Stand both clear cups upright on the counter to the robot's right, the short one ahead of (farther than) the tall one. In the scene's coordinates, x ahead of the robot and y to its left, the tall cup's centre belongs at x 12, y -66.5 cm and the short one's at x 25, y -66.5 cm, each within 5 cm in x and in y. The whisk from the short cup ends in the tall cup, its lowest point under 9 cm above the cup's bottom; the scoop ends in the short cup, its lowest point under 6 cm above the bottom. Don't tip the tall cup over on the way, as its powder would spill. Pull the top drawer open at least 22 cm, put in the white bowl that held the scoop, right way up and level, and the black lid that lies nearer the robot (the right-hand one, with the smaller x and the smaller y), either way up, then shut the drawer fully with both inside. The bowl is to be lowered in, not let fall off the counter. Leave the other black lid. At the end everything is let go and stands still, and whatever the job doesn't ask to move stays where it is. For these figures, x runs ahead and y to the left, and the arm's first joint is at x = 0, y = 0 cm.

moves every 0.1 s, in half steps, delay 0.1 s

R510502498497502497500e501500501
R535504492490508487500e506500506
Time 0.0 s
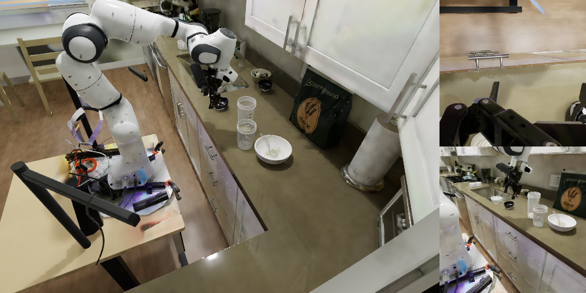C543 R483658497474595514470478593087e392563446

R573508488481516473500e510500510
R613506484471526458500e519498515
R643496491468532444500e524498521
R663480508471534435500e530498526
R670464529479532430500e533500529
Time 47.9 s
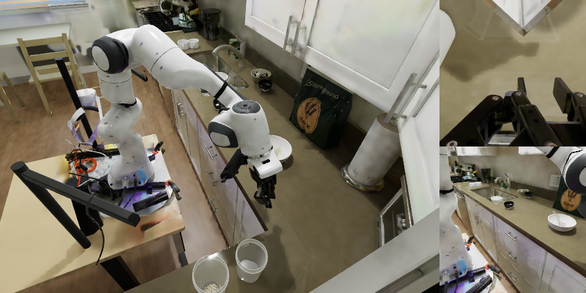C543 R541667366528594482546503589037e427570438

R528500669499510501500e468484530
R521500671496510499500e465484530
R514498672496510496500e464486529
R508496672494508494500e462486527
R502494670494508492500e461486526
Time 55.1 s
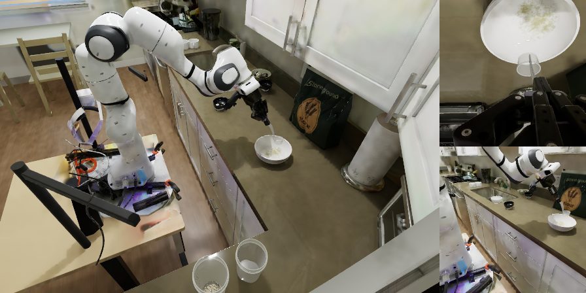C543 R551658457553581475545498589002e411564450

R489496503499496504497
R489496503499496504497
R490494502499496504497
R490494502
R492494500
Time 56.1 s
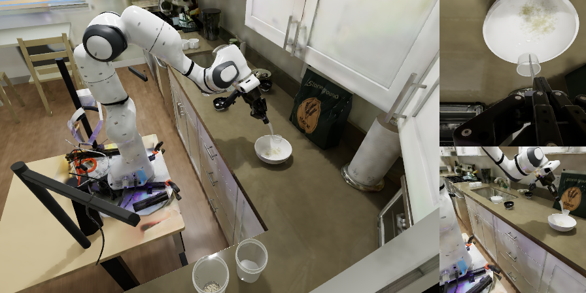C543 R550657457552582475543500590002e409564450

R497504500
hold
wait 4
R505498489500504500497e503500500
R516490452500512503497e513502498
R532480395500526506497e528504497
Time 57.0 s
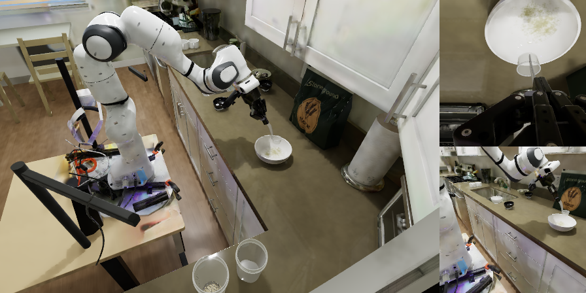C543 R549658455551582475544500590002e410564449

R547468328500542508497e548508494
R557456266502554513497e569514489
R553454219505564518497e593522485
R547470291502548516497e586520489
R532472277506552517497e597526483
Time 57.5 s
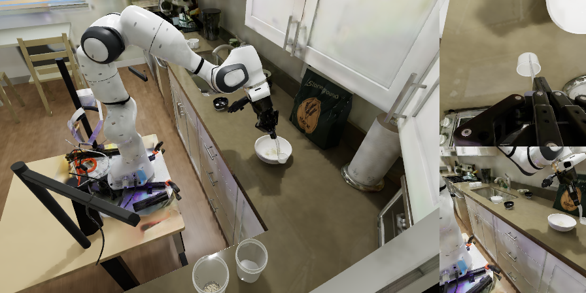C543 R552649415535587465571500571002e415565446

R509472261512558520497e606534472
R483464222519566524497e615542456
R493470284514548517497e596538462
R477468285517546517497e598544451
R460468297523546514497e597552441
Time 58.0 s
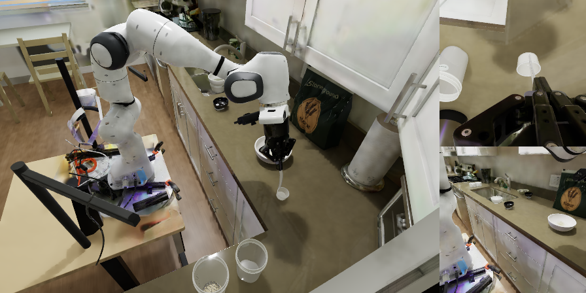C543 R545643373514593467590502543002e426569439

R439460287528548514497e598562425
R429452286531544511497e594568412
R429452309530536507497e588574407
R441456342527526504497e579576407
R454464378523518503497e569576411
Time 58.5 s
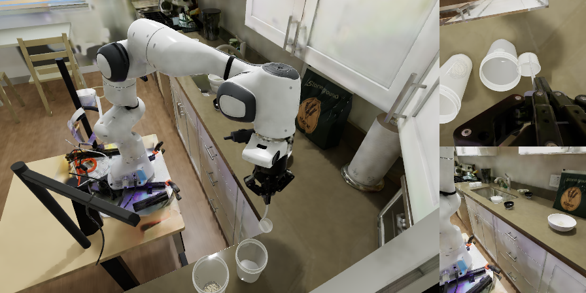C543 R528636341504599485598499519002e434575429

R469472406517512503497e560572421
R482480430511506505497e551566433
R494488449504504507497e545556448
R505496466499502507497e538544464
R511502477496502507497
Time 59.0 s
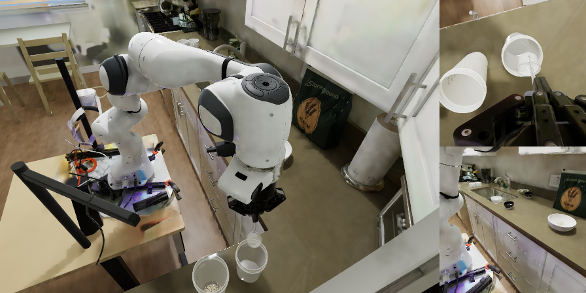C543 R520630326506600498599494512002e439582418

R511504486496502507497
R510502487496502507497
R507502487496502507497
R507500487496502504497
R507498490
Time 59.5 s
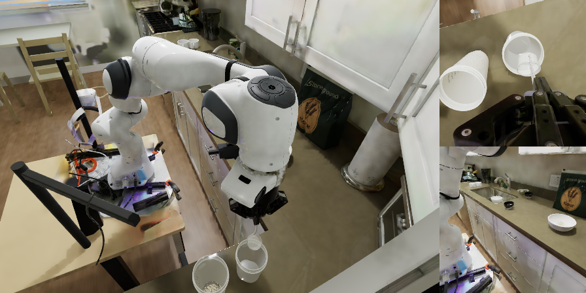C543 R520631325504600498599497512002e441584416

R506494494
R503492500
R501494501
R499496501
hold
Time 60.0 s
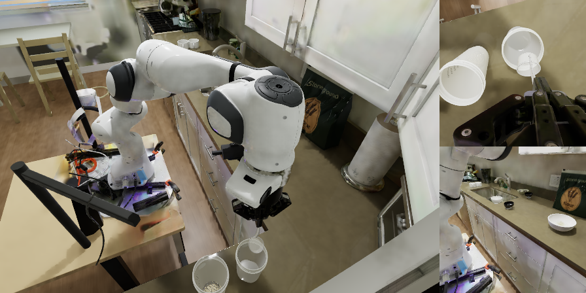C543 R521630324503600496599498513002e443586415

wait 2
R499502504
R499502504
R499502504
R499502504
R499502504
R497502503
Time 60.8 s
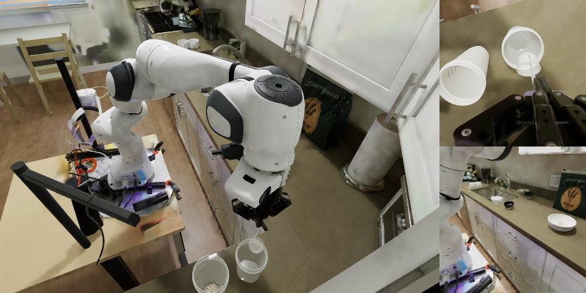C543 R521630324503600496599497512002e443586415

hold
hold
hold
R500496503
R500496503
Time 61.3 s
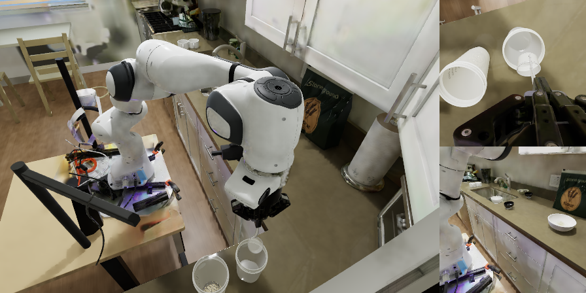C543 R521631324503600497599498512002e443586416

hold
hold
R504502501
R504502499
R504502499
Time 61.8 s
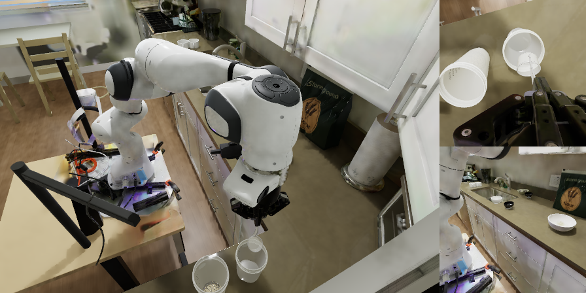C543 R521630325503600497599497512002e442585416

R503502497
R501500496
R501500496
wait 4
R500520497
R499538499
R497566500501500501497
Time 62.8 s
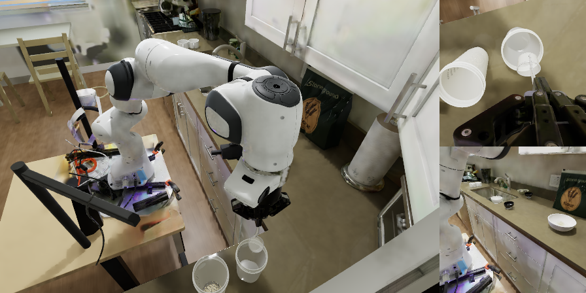C543 R521631324504600497599497512002e442585416

R496586504
R493590507
R492592509503498503497
R489590511
R489590511504498501497
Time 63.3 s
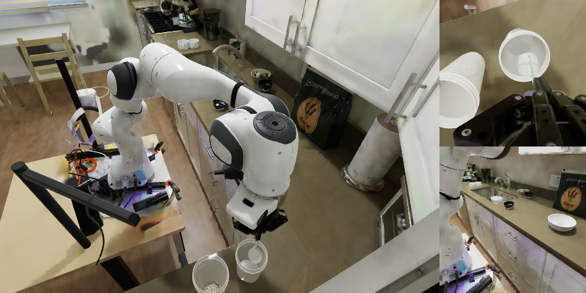C543 R522647323503600497599497511002e443585417

R489566509
R489568509
R493572507
R494574506503496500497
R496570507504494499497
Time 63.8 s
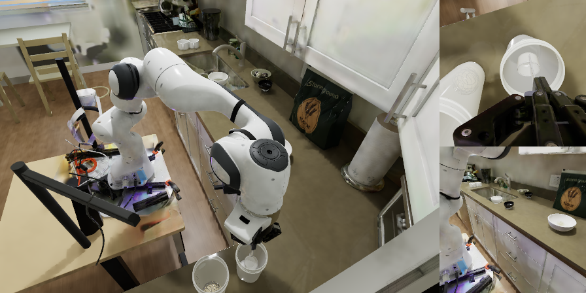C543 R521662324502600499600498510002e444585418

R497562503504494499497
R500550500501494499497
R500538497
R500524497
R500512497501494499497
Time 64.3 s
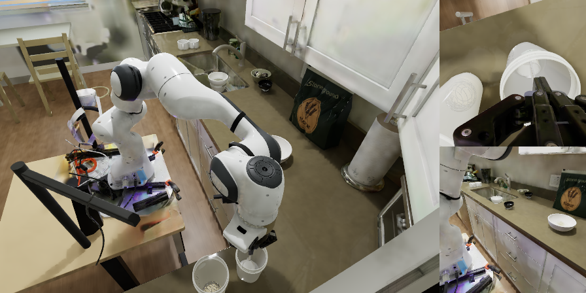C543 R520673325502600500600498509002e445586418

R501504499501494499497
R503502497501494499497
R501502496501494499519
R501502496501494499519
R501502496500496500518
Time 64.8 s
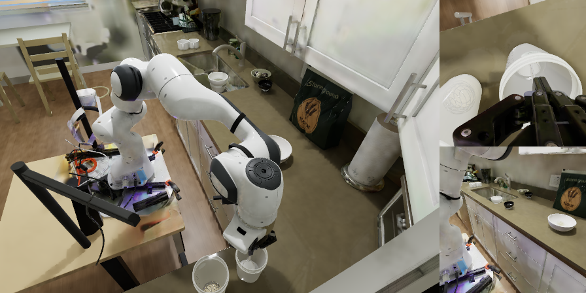C543 R521673326502600500599498510008e445586418

R500502494500496500509
R498502493
R498502493
R498500493
R500500494
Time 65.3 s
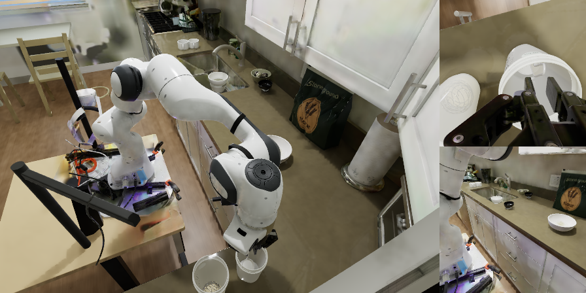C543 R521674325503600501599497512022e445586418

R501498496
R503498497
R503498497
R501484499
R501470499
R500442500500502500507
R497416506501502501507
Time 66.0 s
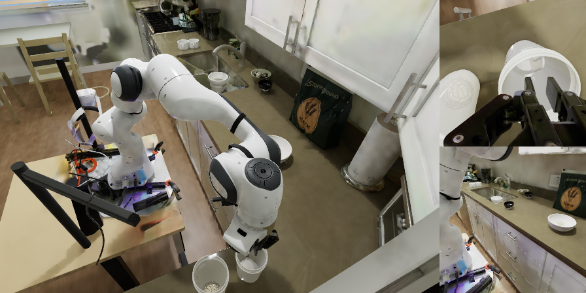C543 R521671324503600499599497513022e445586418

R494398509503502503509
R492386511
R489400511
R487420510
R486452509501504504500
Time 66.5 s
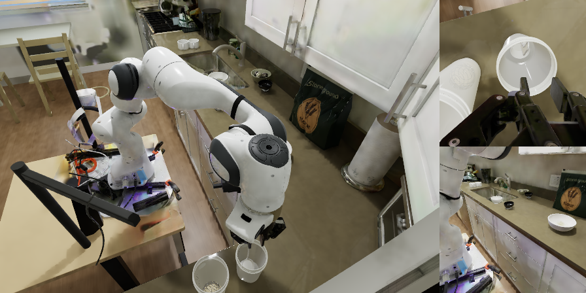C543 R522655324504600500599496514031e444586417

R487476507501504504500
R485490507501504504500
R485494507503504506500
R485494507503504506500
R485494507503504506500
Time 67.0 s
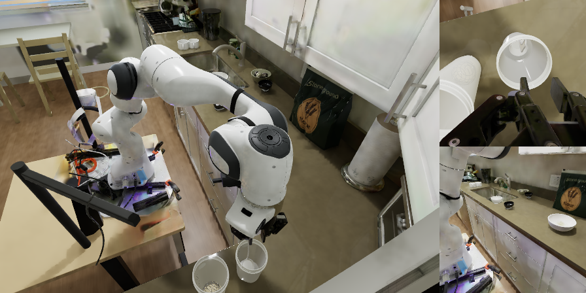C543 R522652324505600500599496514031e443585417

R489494506500504506500
R493496504
R497496503
R500498506
R501498504
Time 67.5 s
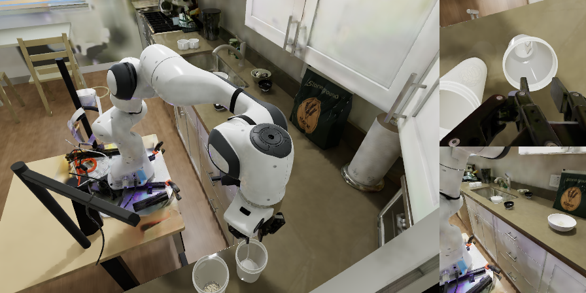C543 R520651324502600500599498512031e443585417

R501500504
hold
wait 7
R500504506501500499500e497496503
R505510518504496496500e493492507
R510520538510492493500e490486513
